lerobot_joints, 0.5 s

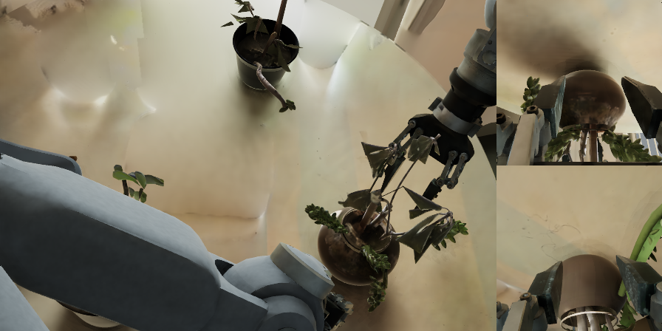R joints 40 58 -101 70 -138 -28 69, 463 -139 65, -36 33 -87, -68 -73 0, 50. L joints 149 54 -83 -134 71 -9 52, 333 -7 63, 43 -39 -82, 69 73 1, 51. Camera -7 206 845, 55 -14 -82, -8 -99 12
{"right_j1.pos": 39.9, "right_j2.pos": 57.8, "right_j3.pos": -101.3, "right_j4.pos": 70.1, "right_j5.pos": -138.4, "right_j6.pos": -28.0, "right_j7.pos": 69.5, "right_grip.pos": 57, "left_j1.pos": 149.1, "left_j2.pos": 54.5, "left_j3.pos": -83.3, "left_j4.pos": -134.3, "left_j5.pos": 71.1, "left_j6.pos": -9.3, "left_j7.pos": 51.8, "left_grip.pos": 58}

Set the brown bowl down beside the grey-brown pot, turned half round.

{"right_j1.pos": 38.3, "right_j2.pos": 60.2, "right_j3.pos": -100.9, "right_j4.pos": 67.4, "right_j5.pos": -138.7, "right_j6.pos": -30.2, "right_j7.pos": 70.1, "right_grip.pos": 57, "left_j1.pos": 151.2, "left_j2.pos": 57.9, "left_j3.pos": -82.9, "left_j4.pos": -133.2, "left_j5.pos": 70.0, "left_j6.pos": -4.2, "left_j7.pos": 55.3, "left_grip.pos": 57}
